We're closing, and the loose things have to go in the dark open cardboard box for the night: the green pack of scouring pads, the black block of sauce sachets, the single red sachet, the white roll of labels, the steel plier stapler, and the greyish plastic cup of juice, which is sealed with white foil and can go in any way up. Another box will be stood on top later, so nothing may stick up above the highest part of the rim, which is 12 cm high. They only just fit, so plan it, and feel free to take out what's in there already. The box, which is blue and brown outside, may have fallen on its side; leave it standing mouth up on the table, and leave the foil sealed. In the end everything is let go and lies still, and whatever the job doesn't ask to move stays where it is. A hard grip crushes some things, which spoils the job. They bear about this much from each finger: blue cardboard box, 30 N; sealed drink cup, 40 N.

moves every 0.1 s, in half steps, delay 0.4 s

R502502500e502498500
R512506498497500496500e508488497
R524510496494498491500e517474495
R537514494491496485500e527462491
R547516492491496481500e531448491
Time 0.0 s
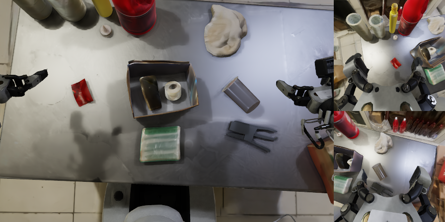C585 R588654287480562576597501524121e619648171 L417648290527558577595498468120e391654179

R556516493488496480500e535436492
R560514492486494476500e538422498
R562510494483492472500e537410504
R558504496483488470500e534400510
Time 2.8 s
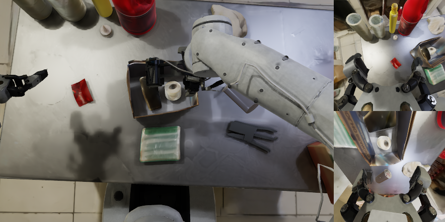C585 R515677288489599503492496600121e574579238 L417648290527558577595498468120e391654179

hold
hold
hold
R497526496500506500468
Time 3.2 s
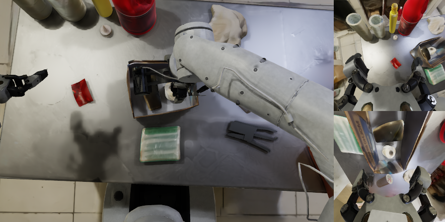C585 R511678285488599500489498599121e570580239 L417648290527558577595498468120e391654179

R497552492500510500468
R500572490498506498478
R501578492498502498495
R501550496
R501550496
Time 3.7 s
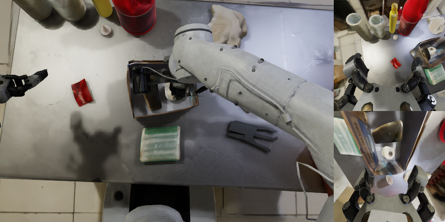C585 R510683285487599501493498600093e569583240 L417648290527558577595498468120e391654179

R500560502
R504550497
R502544498
R500544502
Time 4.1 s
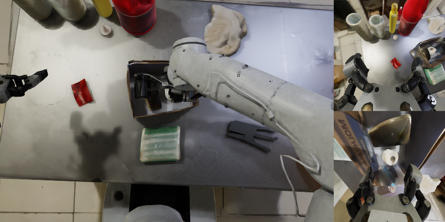C585 R510694284488599501493498600089e567589242 L417648290527558577595498468120e391654179

R502550498e476518504
R502532498e476504502
R504524501
R503522504
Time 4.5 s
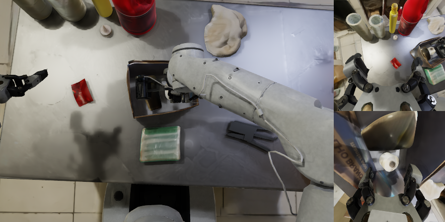C585 R510704284488599501493498600089e565594243 L417648290527558577595498468120e391654179

R500522502
R500520500
R502512500e482494499
R502510500e480490499
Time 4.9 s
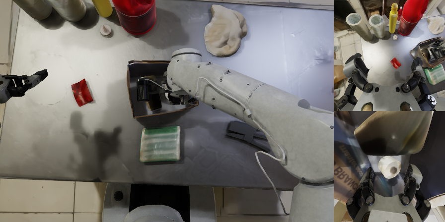C585 R510710284488599501493499600089e562597244 L417648290527558577595498468120e391654179

R505508505
R503510506
R500512502
R500512500
